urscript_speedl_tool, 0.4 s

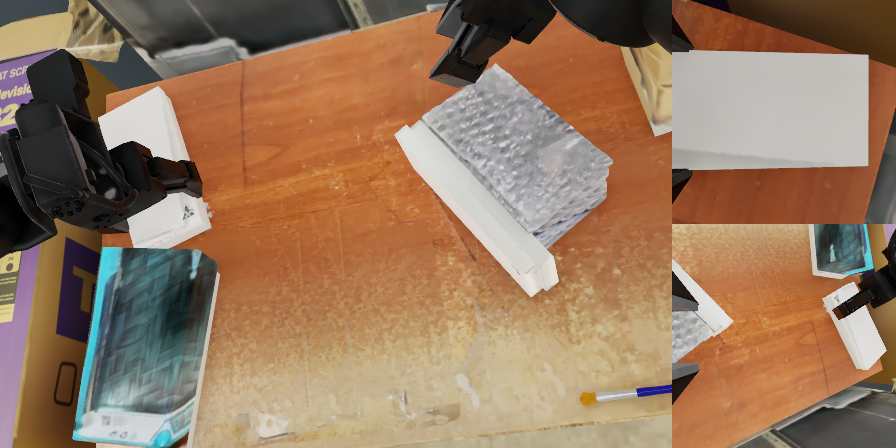R -71 558 353, -56 83 -2, 14 11 98, 40. L -424 715 315, -6 98 17, 93 0 36, 81. Camera 739, -28 90 34, 96 29 0

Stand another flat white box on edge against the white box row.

speedl(in_tool([0.115, 0.002, 0.029, -0.17, 0.61, 0.82]), a=5) # right
rq_move(160) # right
speedl(in_tool([0.017, 0.036, -0.101, -0.15, 0.03, 0.02]), a=5) # left
rq_move(90) # left
